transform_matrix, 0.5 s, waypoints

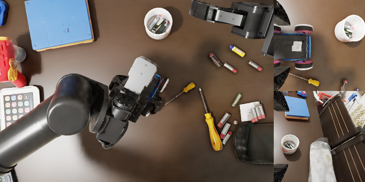R 479 -154 269, 49 48 -73, 4 -85 -53, 105. L 320 20 94, 27 -19 -94, -57 -82 0, 88. Camera 296 -28 857, 2 8 -100, -9 -99 -8
right matrix: 0.868 0.039 0.494 0.479 -0.233 -0.848 0.475 -0.154 0.438 -0.528 -0.728 0.269; gripper: 0.105
left matrix: 0.773 -0.574 0.269 0.320 -0.542 -0.819 -0.188 0.020 0.329 -0.001 -0.944 0.094; gripper: 0.088

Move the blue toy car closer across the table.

right matrix: 0.881 -0.413 0.230 0.388 -0.452 -0.879 0.151 -0.059 0.140 -0.237 -0.961 0.209
left matrix: 0.510 -0.577 0.638 0.295 -0.350 -0.817 -0.459 0.033 0.786 0.011 -0.619 0.107; gripper: 0.014
